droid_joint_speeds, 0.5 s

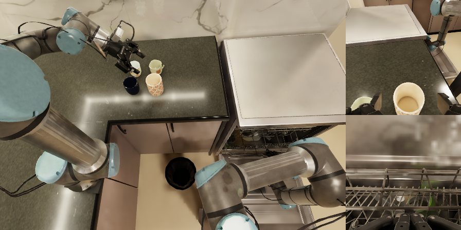R joints 25 14 76 -191 -55 -72, 549 -593 341, 56 21 -80, -35 94 0, 1. L joints -73 -93 -117 -76 48 -67, 502 205 1045, 11 -69 -72, -99 -16 0, 88. Camera 33 -155 1662, 40 21 -89, 33 -94 -7

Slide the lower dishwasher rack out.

[-0.12, -0.02, 0.09, 0.01, 0.02, -0.15, 1.00, 0.00, 0.00, 0.00, 0.00, 0.00, 0.00, 0.00]
